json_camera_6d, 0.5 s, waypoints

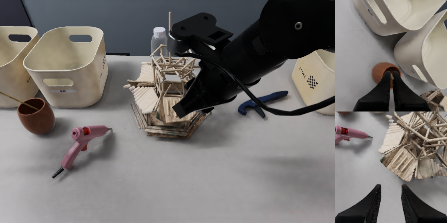R 47 -21 396, -38 30 87, 72 -49 49, 30. L -393 -60 460, 7 15 99, 59 -80 8, 2. Camera 463, 1 -71 -71
{"right": {"position": [0.047, -0.021, 0.396], "rotation": [-0.575, -0.818, 0.025, 0.722, -0.493, 0.485], "gripper": 0.030}, "left": {"position": [-0.393, -0.060, 0.460], "rotation": [-0.805, -0.575, 0.147, 0.590, -0.804, 0.082], "gripper": 0.002}}

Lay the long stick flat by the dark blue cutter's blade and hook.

{"right": {"position": [0.031, -0.021, 0.381], "rotation": [-0.715, -0.653, -0.251, 0.412, -0.683, 0.603], "gripper": 0.031}, "left": {"position": [-0.366, -0.087, 0.403], "rotation": [-0.735, -0.652, 0.186, 0.662, -0.750, -0.011], "gripper": 0.000}}
